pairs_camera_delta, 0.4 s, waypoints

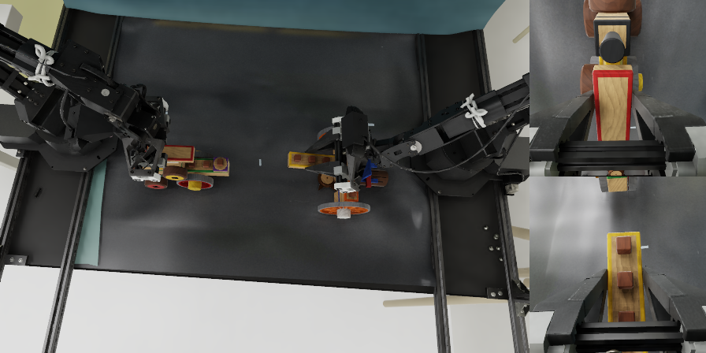R 97 -35 711, -84 13 52, 2 -96 28, 31. L -209 -47 673, -3 27 96, 3 -96 27, 30. Camera 811, 1 -27 -96

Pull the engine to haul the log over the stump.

R: position x=+0 y=+0 z=+0 rotation rx=+0.1 ry=-0.1 rz=-0.1 grip=-31 | L: position x=+85 y=-15 z=-27 rotation rx=-0.7 ry=+1.5 rz=+0.6 grip=-30
